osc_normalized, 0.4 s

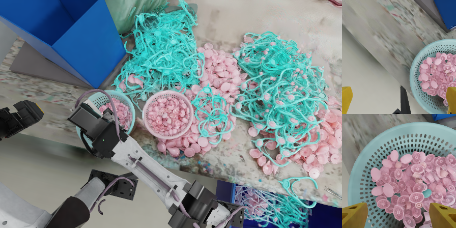R 227 295 172, 25 58 -78, 86 -51 -10, 60. L 160 450 310, 33 32 -89, 72 -69 1, 94. Camera 151 3 752, 27 6 -96, 22 -98 0

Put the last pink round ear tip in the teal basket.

done
